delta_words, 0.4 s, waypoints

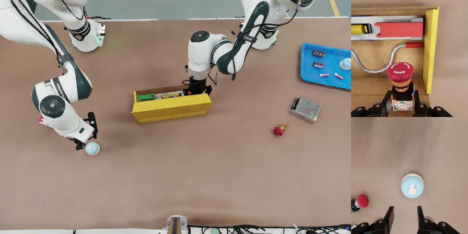R -430 909 229, -16 99 -5, 34 0 -94, 41. L 96 938 429, 4 95 -31, 99 0 13, 38. Camera 1044, -1 94 35, 100 1 0

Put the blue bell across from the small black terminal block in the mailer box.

R right 6 down 3 near 10 ccw 1 close 1 L right 1 up 2 away 1 tipaway 0 close 38
